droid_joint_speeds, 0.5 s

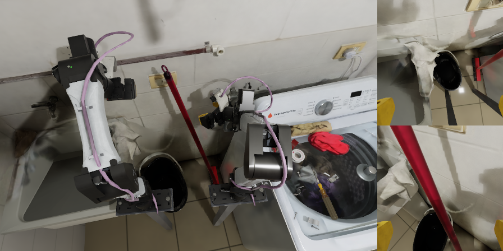R joints -10 80 32 0 -49 -29, 318 -101 104, 55 68 -49, 70 -69 -18, 94. L joints 12 78 98 -83 6 11, 280 218 309, 46 -1 -89, -1 -100 1, 94. Camera -181 6 864, 50 -2 -87, -9 -100 -2

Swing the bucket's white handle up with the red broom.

[0.07, 0.52, -0.07, 0.73, -0.24, -0.02, 0.00, 0.00, 0.00, 0.00, 0.00, 0.00, 0.00, 0.00]
